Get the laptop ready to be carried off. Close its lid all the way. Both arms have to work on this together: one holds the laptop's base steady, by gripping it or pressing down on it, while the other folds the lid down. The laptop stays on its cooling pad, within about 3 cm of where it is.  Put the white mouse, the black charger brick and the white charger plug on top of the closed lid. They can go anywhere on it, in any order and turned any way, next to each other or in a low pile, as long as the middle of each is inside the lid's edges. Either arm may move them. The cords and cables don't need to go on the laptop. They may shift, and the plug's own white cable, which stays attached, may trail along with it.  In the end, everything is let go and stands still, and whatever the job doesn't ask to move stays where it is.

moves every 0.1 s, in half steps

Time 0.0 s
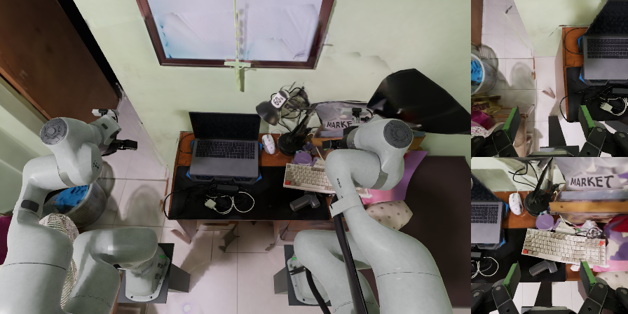C559 R597693377500588548600500500088e580650227 L396696379503589546600497499087e408649230

R478520503500500500460 L517506519499510506462
R456540506502500500460 L533510538499520513462
R443550509502500500460 L542514548497526515463
R428558510504502501460 L549516561496532519478
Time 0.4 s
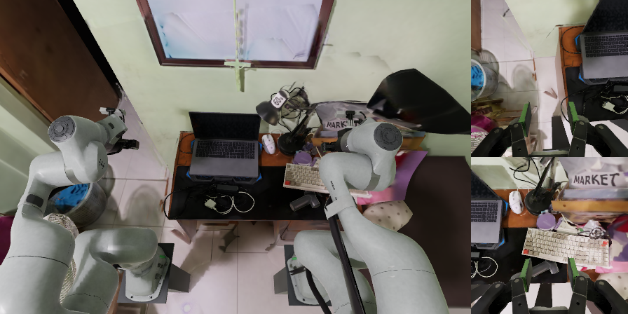C559 R593698377501588548600498500051e579650227 L400698382503589545600501492053e406646233

R420560510505502503460 L551514568497534521493
R426554509505502503460 L544508568497532521500
R424556509505504503470 L545506570497532523500
R422558510505504505484 L545506572497534523500
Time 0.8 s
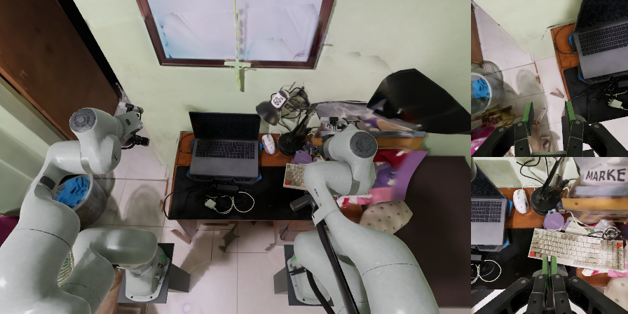C559 R583706379502587549600498500003e580650227 L407702390502590543597509476050e403639242

R428554508505504505495 L542504568497532523500
R426558509505502503500 L545504570497534523500
R425560511 L548504573497534523500
R428556510 L544504568499532521500
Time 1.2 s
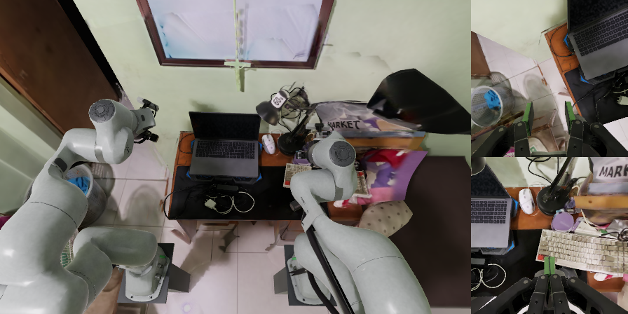C559 R573715380503586552600498499000e581648229 L414704398500591542591518462050e403633252

R425560511503502503500 L547506571499534521500
R423562514503502505500 L549506573499534523500
R427558513501504506500 L545506570499532521500
R427562511 L549506571499534523500
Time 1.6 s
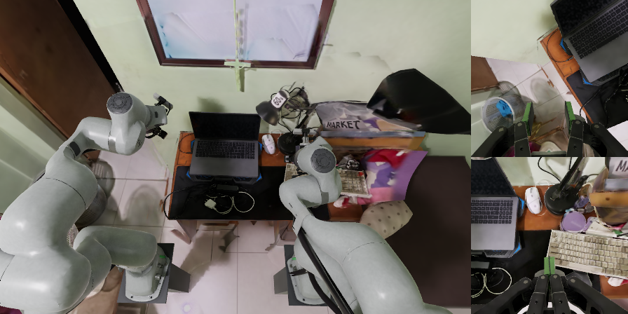C559 R564723381503585553600498499000e580643234 L421706406497591541582525448050e403628263

R423564512501502504500 L550506575497536523500
R427558511 L547506571499532521500
R424562509501502504500e449460565 L549506573499532521500
R426566509501504504500e443460573 L552508576499534523500
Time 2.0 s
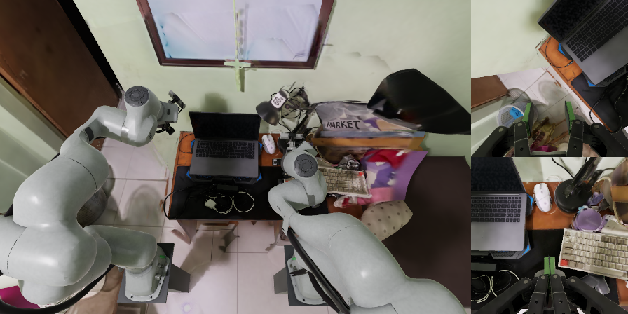C559 R553732383501584554600499499000e576637243 L428708414495591540570532436050e405625274

R437560510 L549506571499532521500
R440562516502506502500 L551506572499534521500
R437562519503506503500 L552508576499536521500
R437556519501504504500 L547506571499534521500
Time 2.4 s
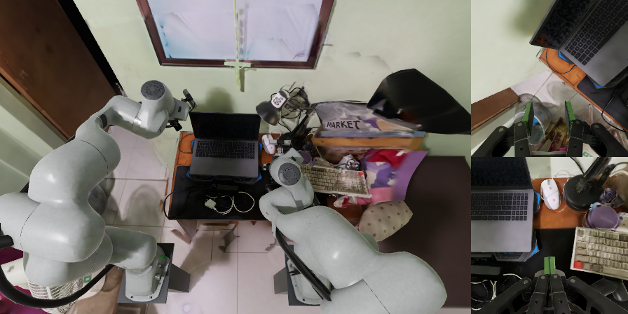C559 R544741383503583556600498498000e568633252 L435711422492591540556537426050e408623285

R431558520501504504500 L550508575499534521500
R427558523501504504500 L554508576499534521500
R431554522501504504500 L551506570498532519500
R432558524 L551510572499532521500
